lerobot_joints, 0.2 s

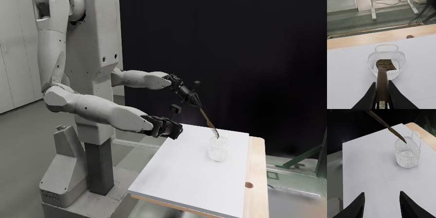R joints -7 -19 5 76 0 -9 73, 566 -166 246, 22 89 -40, 93 -32 -18, 44. L joints -3 2 -10 -97 0 38 0, 612 114 270, 81 -14 -56, -18 -98 -2, 16. Torso joints -205. Base. Camera 844 -1145 715, -31 89 -34, 94 33 0
{"right_j1.pos": -6.9, "right_j2.pos": -19.4, "right_j3.pos": 5.4, "right_j4.pos": 75.7, "right_j5.pos": 0.1, "right_j6.pos": -8.9, "right_j7.pos": 73.2, "right_grip.pos": 49, "left_j1.pos": -3.5, "left_j2.pos": 1.7, "left_j3.pos": -10.3, "left_j4.pos": -97.1, "left_j5.pos": -0.3, "left_j6.pos": 37.7, "left_j7.pos": 0.0, "left_grip.pos": 18, "t1.pos": -205.0, "forward.pos": 0.0, "left.pos": 0.0, "turn_left.pos": 0.0}

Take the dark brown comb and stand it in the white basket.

{"right_j1.pos": -6.9, "right_j2.pos": -19.4, "right_j3.pos": 5.4, "right_j4.pos": 75.7, "right_j5.pos": 0.1, "right_j6.pos": -8.9, "right_j7.pos": 73.2, "right_grip.pos": 50, "left_j1.pos": -3.4, "left_j2.pos": 0.9, "left_j3.pos": -10.8, "left_j4.pos": -94.4, "left_j5.pos": 0.4, "left_j6.pos": 35.3, "left_j7.pos": -1.5, "left_grip.pos": 0, "t1.pos": -205.0, "forward.pos": 0.0, "left.pos": 0.0, "turn_left.pos": 0.0}
